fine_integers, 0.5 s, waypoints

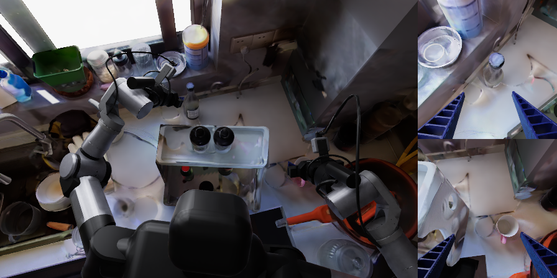R 347 -318 315, 59 16 -79, 24 -97 -1, 103. L 582 156 269, 59 -33 -74, -49 -87 0, 77. Camera 29 -17 1215, 37 2 -93, 10 -99 2
34716,-31757,31491,-28705,-3508,-9725,10340,58222,15627,26863,26784,-7035,10381,7685

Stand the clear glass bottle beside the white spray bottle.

34716,-31757,31491,-28705,-3508,-9725,10340,59610,13385,26345,26731,-7154,10296,7466
